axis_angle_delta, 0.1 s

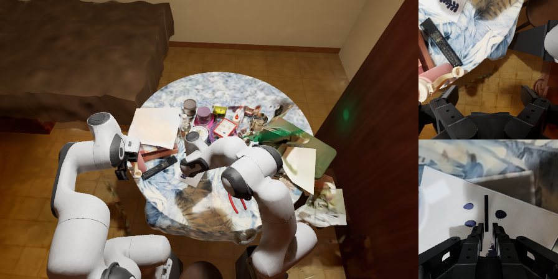R 494 71 22, 0 0 -100, -99 14 0, 14. L 324 343 357, -4 0 -100, -100 -1 4, 85. Camera -126 4 1250, 56 -1 -83, -2 -100 0

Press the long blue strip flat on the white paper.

right position: 0.1 0.0 0.0; rotation: -0.94 0.30 0.17 0.2
left position: 0.0 0.0 0.0
